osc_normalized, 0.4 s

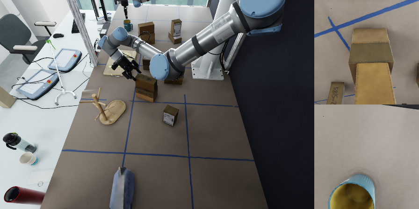R 782 -622 122, -1 9 -100, 16 -98 -9, 87. L 559 314 189, -66 25 -70, -35 -94 0, 76. Camera 408 1111 1003, 1 -57 -82, -100 -3 1

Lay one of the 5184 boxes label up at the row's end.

[0.000, 0.000, 0.000, 0.000, 0.000, 0.000, -1.00, -0.039, 0.013, -0.043, 0.000, 0.000, 0.000, -0.60]
